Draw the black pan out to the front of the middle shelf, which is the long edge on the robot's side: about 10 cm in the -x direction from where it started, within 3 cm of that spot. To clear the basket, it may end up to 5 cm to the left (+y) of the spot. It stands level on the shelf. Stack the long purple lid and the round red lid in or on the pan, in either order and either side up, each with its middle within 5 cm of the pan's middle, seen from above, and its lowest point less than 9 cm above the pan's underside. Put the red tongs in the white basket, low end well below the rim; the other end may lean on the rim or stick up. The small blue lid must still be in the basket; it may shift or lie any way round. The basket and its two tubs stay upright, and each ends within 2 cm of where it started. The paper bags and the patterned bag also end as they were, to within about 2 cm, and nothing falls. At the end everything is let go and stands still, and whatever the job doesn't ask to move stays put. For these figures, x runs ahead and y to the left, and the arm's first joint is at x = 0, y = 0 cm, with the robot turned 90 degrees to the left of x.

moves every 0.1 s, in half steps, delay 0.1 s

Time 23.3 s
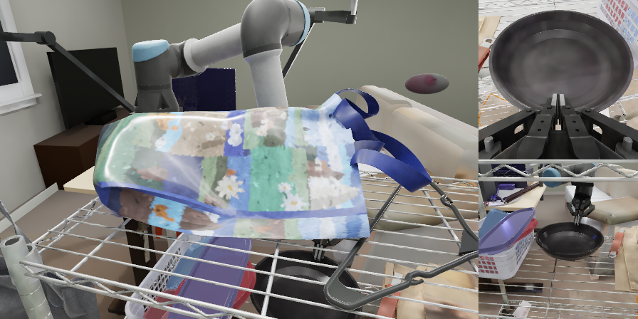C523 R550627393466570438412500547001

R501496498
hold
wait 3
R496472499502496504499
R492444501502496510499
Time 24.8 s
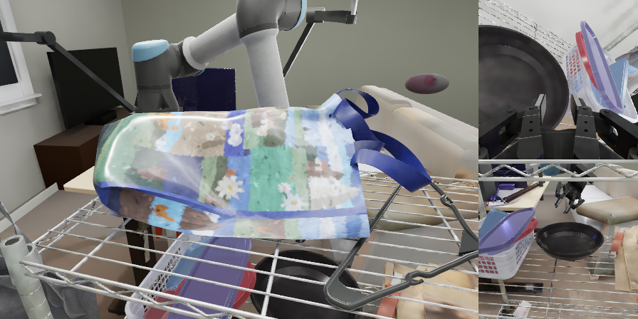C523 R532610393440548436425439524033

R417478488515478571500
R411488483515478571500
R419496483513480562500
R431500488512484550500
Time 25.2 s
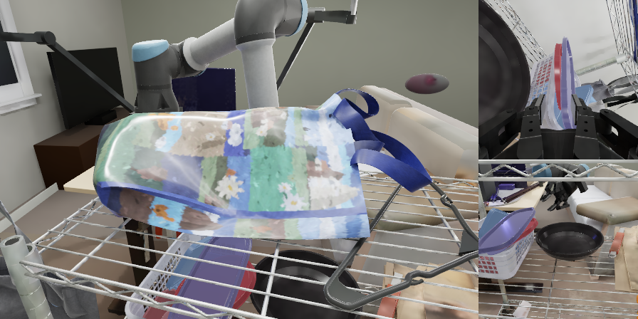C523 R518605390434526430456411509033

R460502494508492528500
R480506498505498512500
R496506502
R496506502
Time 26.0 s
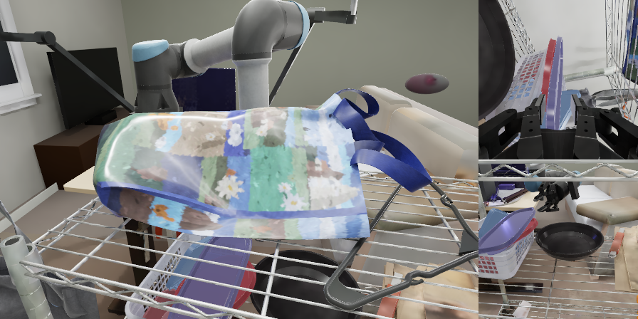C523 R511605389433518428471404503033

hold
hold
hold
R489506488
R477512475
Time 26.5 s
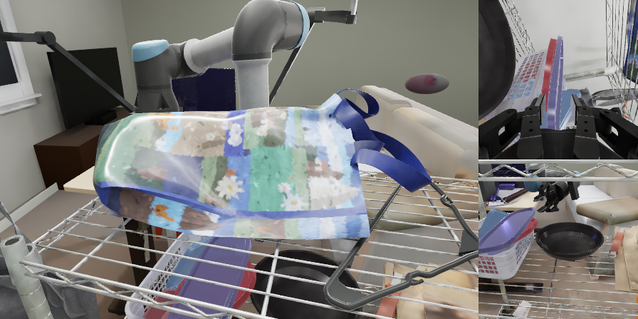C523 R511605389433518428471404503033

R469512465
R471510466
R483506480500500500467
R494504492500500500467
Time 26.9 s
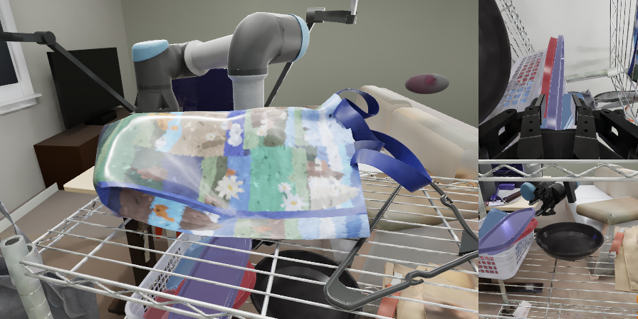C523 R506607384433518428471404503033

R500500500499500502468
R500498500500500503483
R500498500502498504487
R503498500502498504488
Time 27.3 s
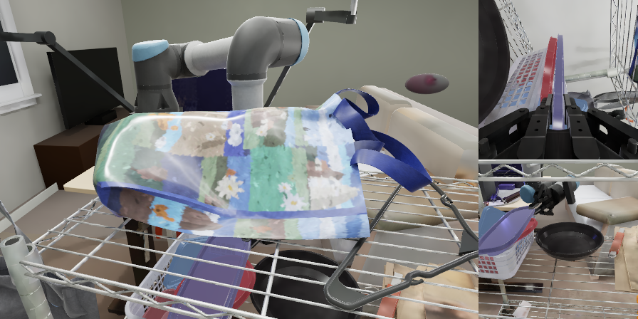C523 R505607383433518428472404503013

R513480498502498504488
R521464494503498505490
R534450495506496511490
R542450494509492514490
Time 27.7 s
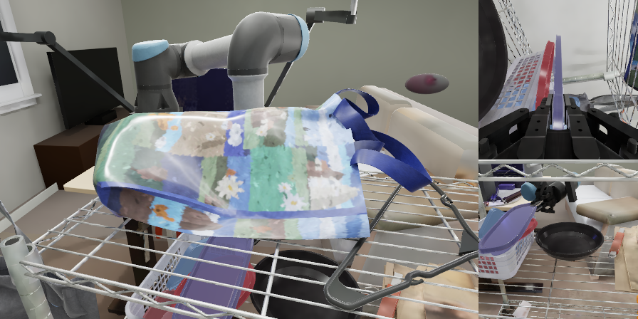C523 R508604383434517427475403500012

R530466497506494511490
R514482496503498505490
R503494497
R503494500
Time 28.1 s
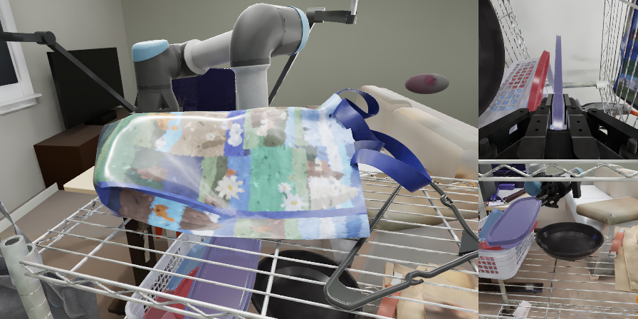C523 R512600382434516426480402496012

R501494498
R501494498
R501494498
hold
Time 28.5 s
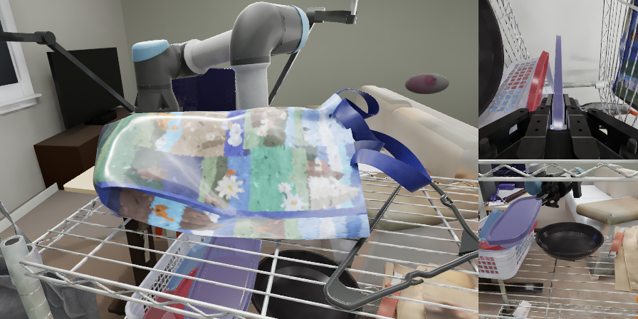C523 R512599382434516426480402496012

hold
hold
hold
R526498510500494503490
R551498521500490506490
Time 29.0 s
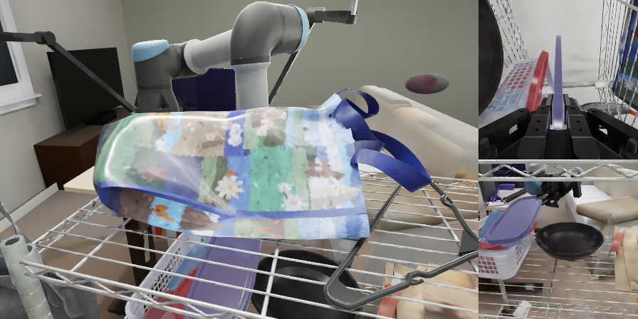C523 R512599382435516426481402496012

R586498535499482510490
R602500544499480513490
R615500550500476516490
R617500552500476516490
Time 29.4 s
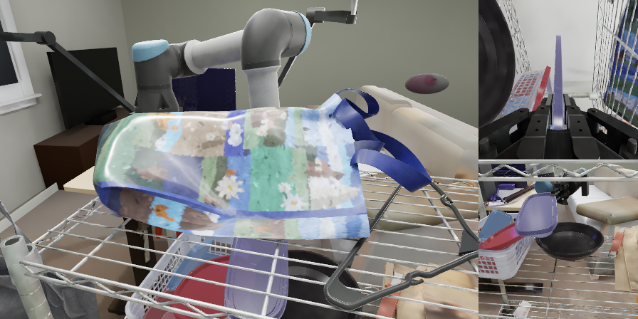C523 R528598388442512419487401495012

R602520547501480514490
R591540542501484511490
R558564527502490507490
R537574519502494504490
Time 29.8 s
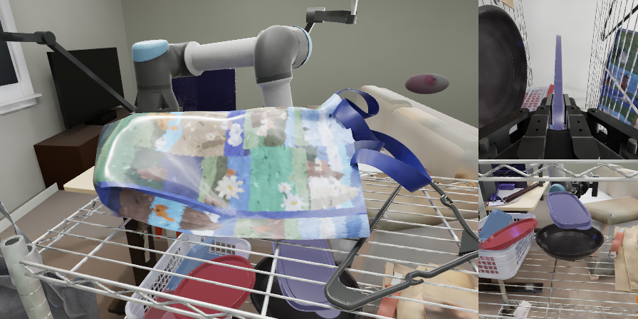C523 R548602397452507413496400494012

R515582510
R512582511
R511580509504500498490
R509580508
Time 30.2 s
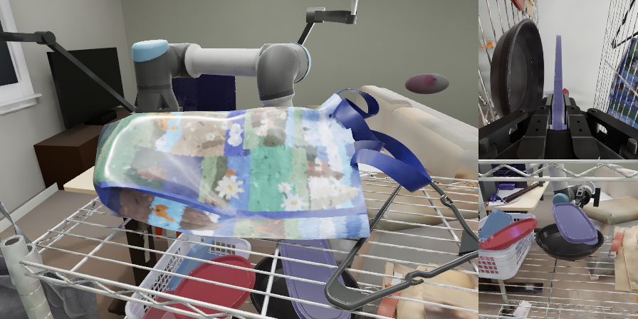C523 R550614398453508412496400493012

R505570504510500495521
R500560500515500492521
R496534499514500493521
R497518500507500498512
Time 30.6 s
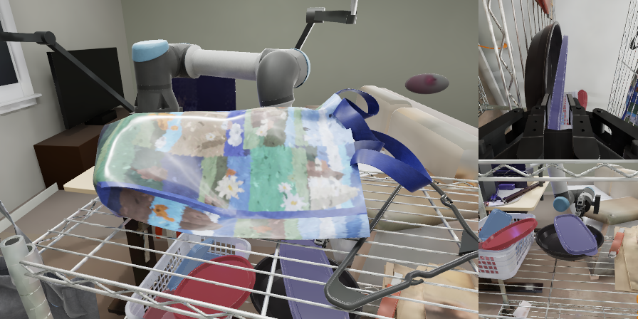C523 R551626399453516413492401486033

R497504500
R497504500
R497506500
R497506500
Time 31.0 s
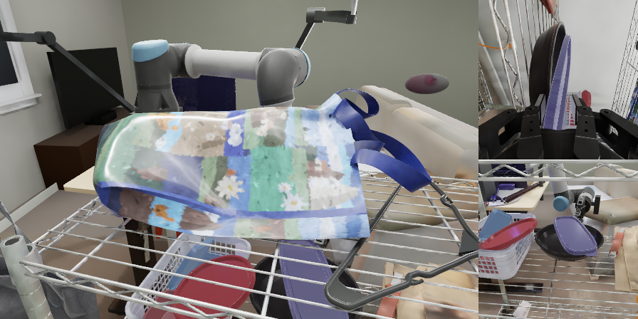C523 R552625398453516413493401486033

R497506500
R497504500
hold
hold
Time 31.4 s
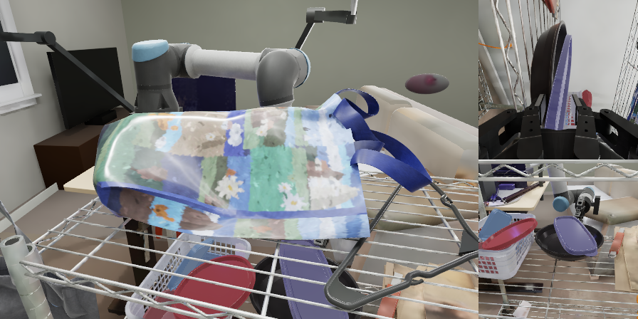C523 R551626399453516413493401485033

hold
R511496521
R523492544
R528474556498504496500
R526460552497506492500
R495430506493514481500
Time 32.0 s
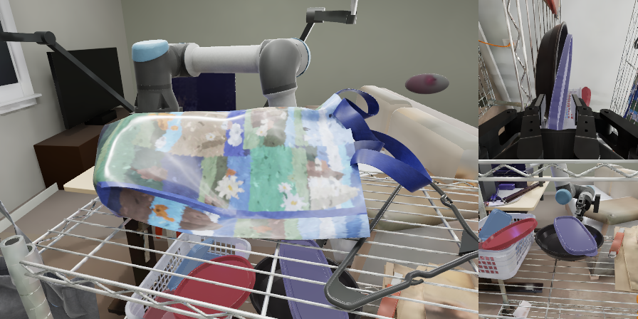C523 R554624406452516414492401485033

R468412464491518474500
R440402429489522470500
R437404426489522470500
R426430430490520475500
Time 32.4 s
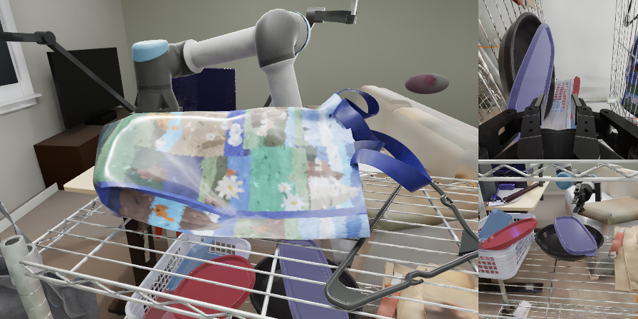C523 R546609398444521420474404493033

R419452434492518479500
R414486446493512486500
R417498452495510490500
R418512457495508493500
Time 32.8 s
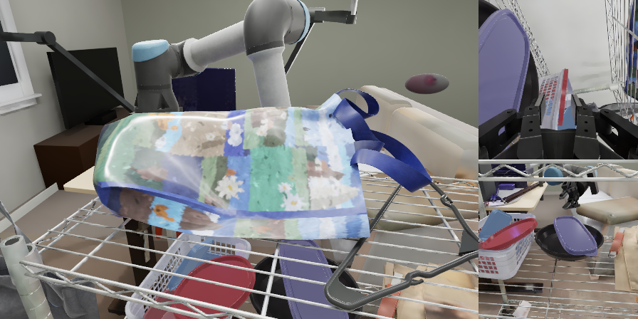C523 R533604389440523424464407500033

R418516457497508495500
R416518459497508495500
R416520459497508495500
R428516466495506496500
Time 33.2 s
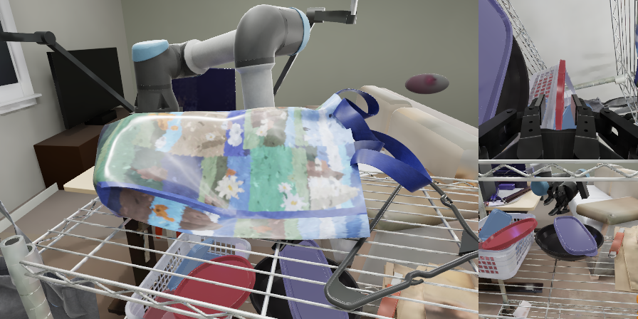C523 R518607381437524426461408504033

R440516474497504497500
R469508486
R487504494
hold
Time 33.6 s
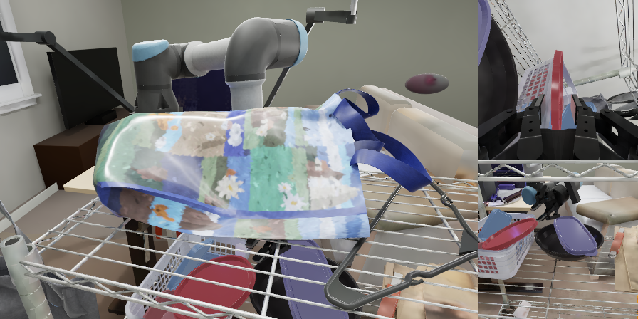C523 R508609377435524428459409507033

hold
R489502488
R480506477
R474510469
R475510470
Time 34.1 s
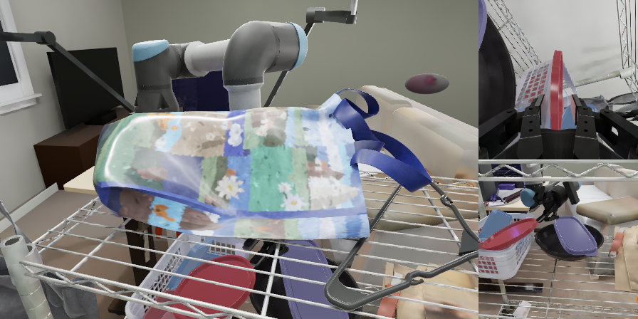C523 R506610373435523427459409507033

R486506482500500500467
R495502493500500500467
R503502500500500500467
R501500498499502502483
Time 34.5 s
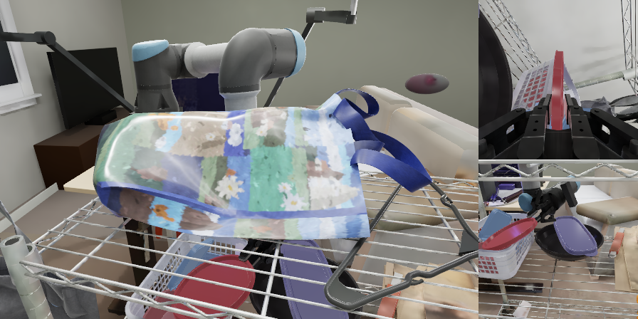C523 R504611371435524428459409507015

R503500500499500502488
R502500501502500501488
R514486502505498507488
R527472502508496509490
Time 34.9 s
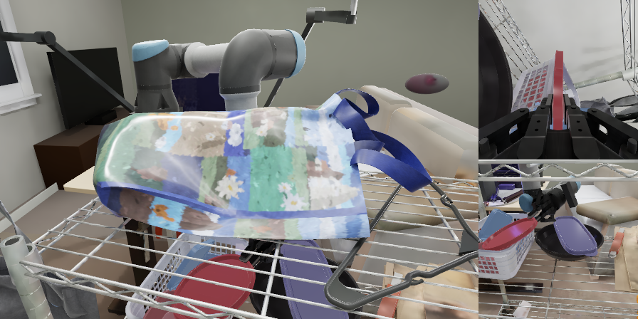C523 R504611371435523428460408506012

R543460500519488530490
R545458497530480545490
R542462494532480552490
R534468498527482545490
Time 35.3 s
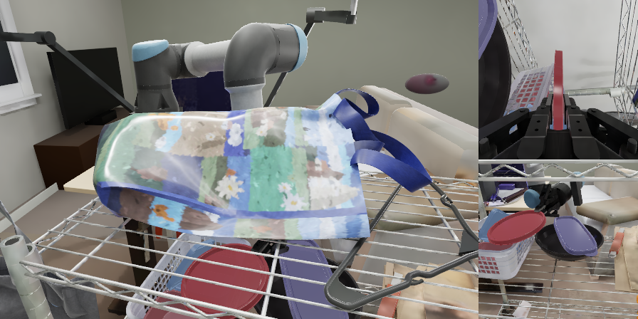C523 R511605371437520425479403491012

R520482499514490526490
R510492501508494512490
hold
hold
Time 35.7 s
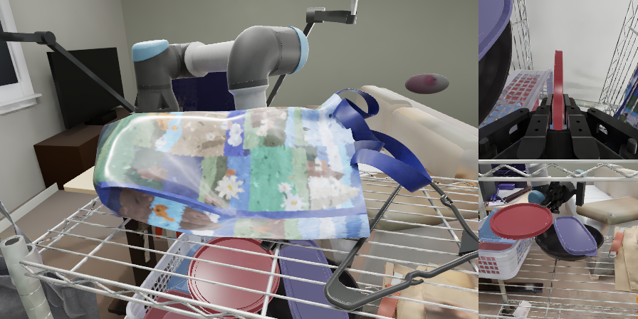C523 R514602371439518423495402481012

hold
hold
R529498507498502499490
R556498512496502499490
R595496522493502496490
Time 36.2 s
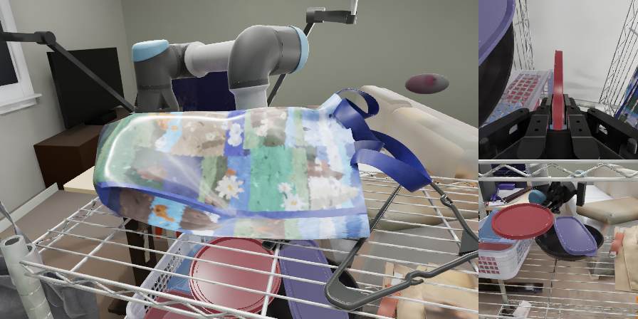C523 R517603372438518423495402481012

R615494524490502496490
R631494530491502495490
R626494526491502495490
R586492517494500495490
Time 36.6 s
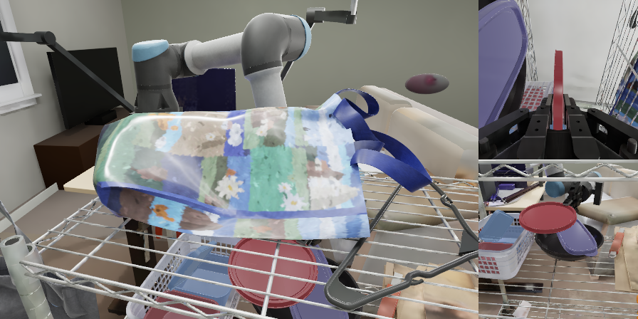C523 R537603376438516423494401485012

R576508513493500496490
R575528515
R572554515
R549568511
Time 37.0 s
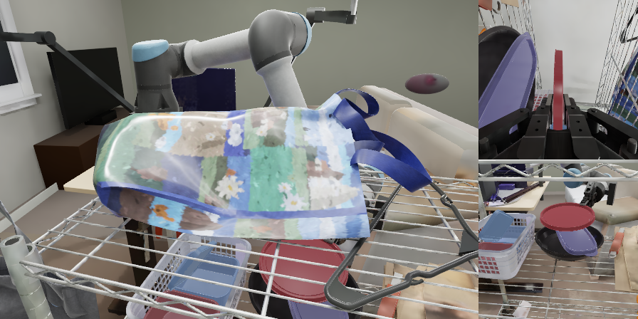C523 R552606379438514423492401488012

R524572505505500494514
R520566504512500489500
R506548500531500474522
R498534496546500463514
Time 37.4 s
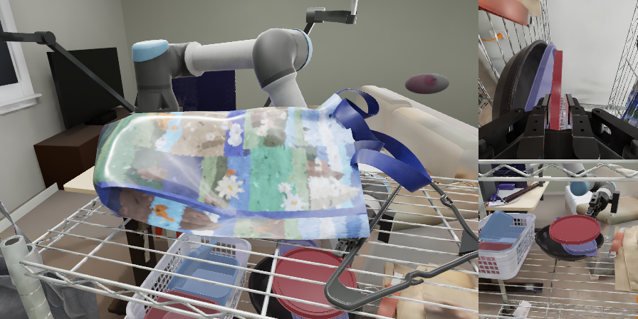C523 R557618380439521424487402484023

R491522489554500457513
R491518486553500458506
R494510489534500474505
R498504496515500489500
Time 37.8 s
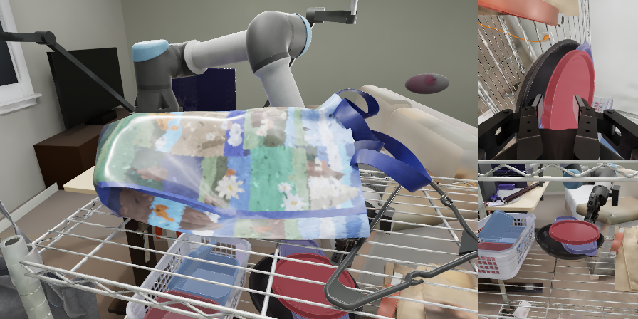C523 R556622379448557436464418455039

hold
hold
hold
hold
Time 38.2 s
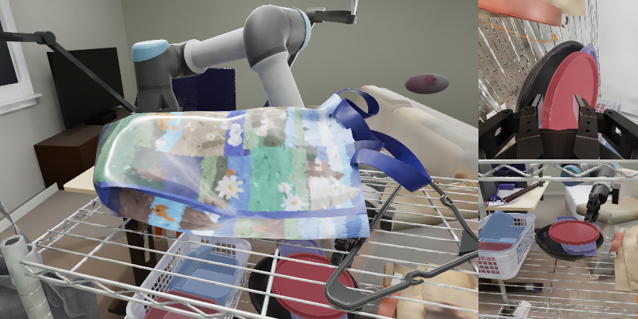C523 R556622379450560438462420453039

R511486518
R523470534
R543452545494504492500
R552446543488508487500
R557458523473518471505
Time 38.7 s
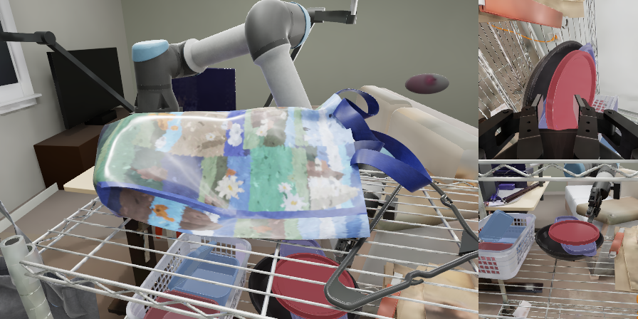C523 R560618384450560438460420455039

R555472501462524461505
R554482486453530451508
R554482486453530451500
R553490488453530451500
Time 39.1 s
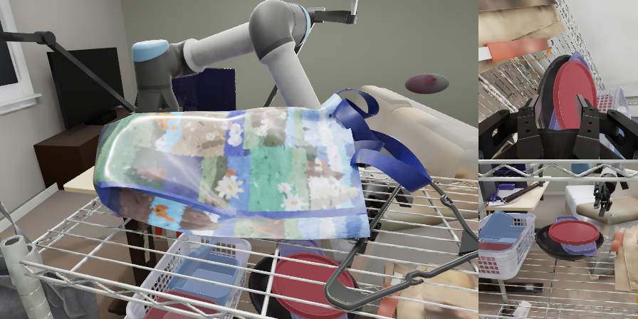C523 R570613385454557431436425481045

R553496485453530451500
R552510487453530451500
R552518487453530451500
R550534488453530451500
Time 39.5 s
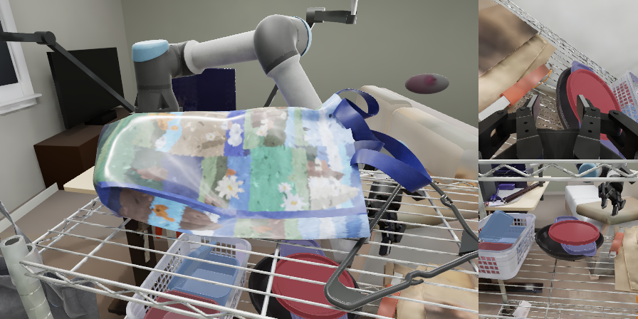C523 R580613383457549424416448514047

R550542488453530451500
R549552490453530451500
R549554490454528452500
R539548492462524461500
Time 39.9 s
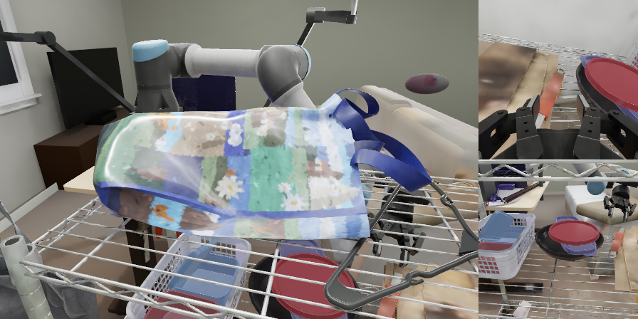C523 R589620380456539419410484541047

R532538494471518469500
R515520498485510484500
R506508500492504493500
hold
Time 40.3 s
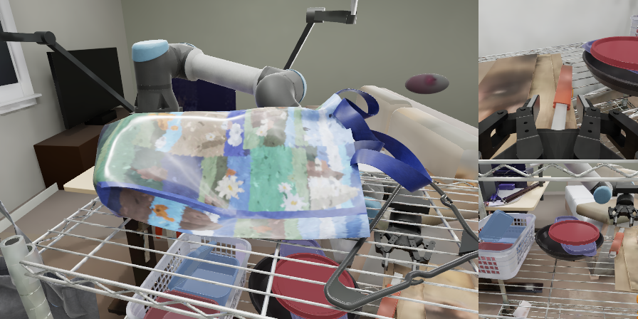C523 R594626379454534418414507551047

hold
hold
hold
R492512488
R484526476
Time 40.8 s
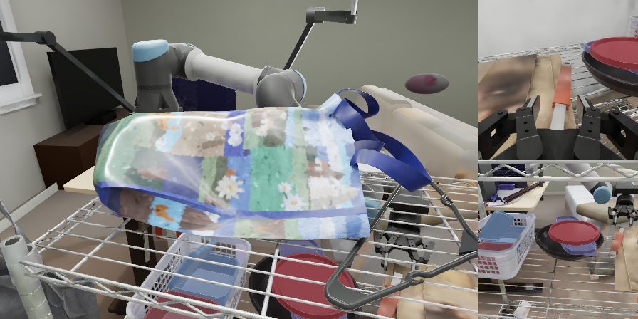C523 R594626379453533418415507551047

R478534467
R477534469499502502500
R485520481499502502460
R492510491499502502460
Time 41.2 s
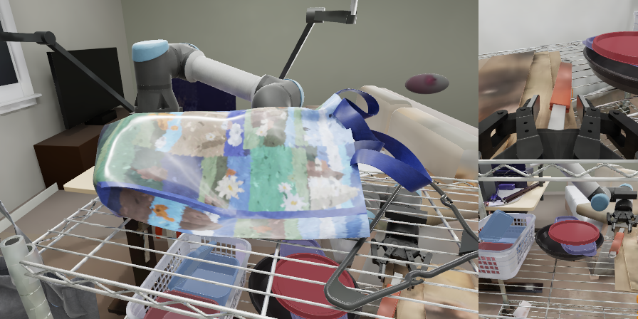C523 R590631374453533418415507552047

R497502497500500500460
R500500497500500500469
R497500497500500500471
R498500499500500500471
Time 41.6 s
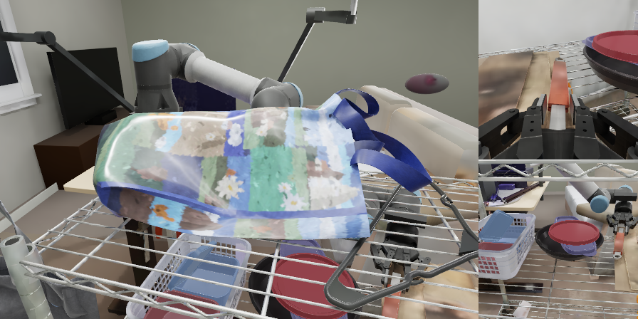C523 R590632374453532418415507552029

R498484499500500500471
R502468501
R509446511
R520434520
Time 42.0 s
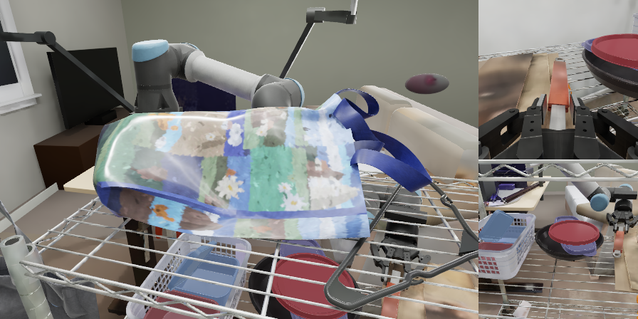C523 R589630374452532418415506552029

R526434525
R524444524
R515466513
R509480505
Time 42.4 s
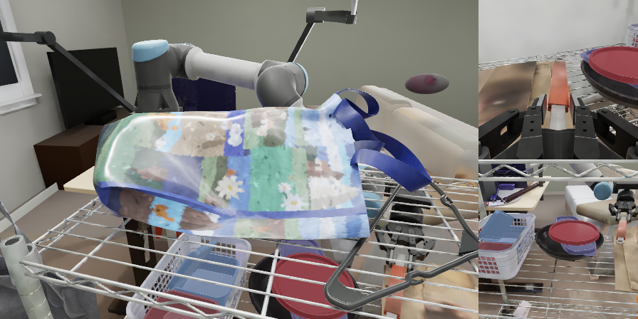C523 R593620378452532418415506552029

R503490500
R503492500
R503492500
R506490500
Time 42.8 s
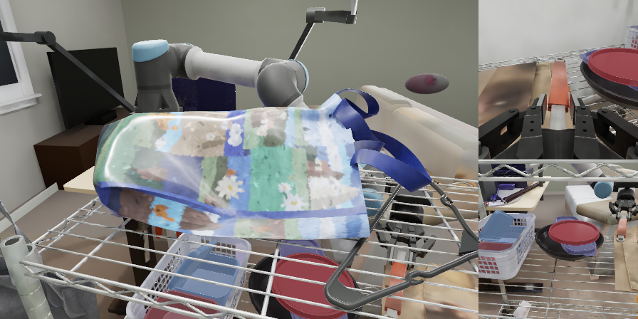C523 R593619378452532418415506552029

R503494500
R503496500
hold
hold
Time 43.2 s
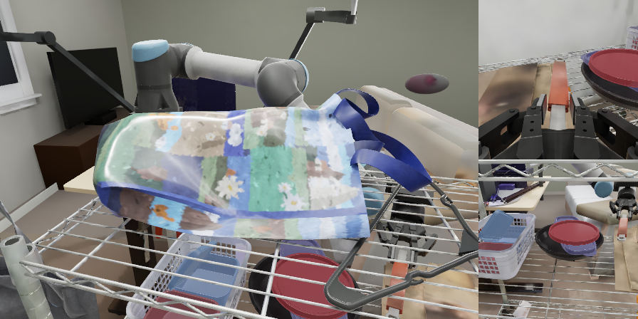C523 R593619378453532418415507552029

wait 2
R481486513
R460474524502496501490
R431454543503494500490
R415442551503492500490
R396438558503492500490
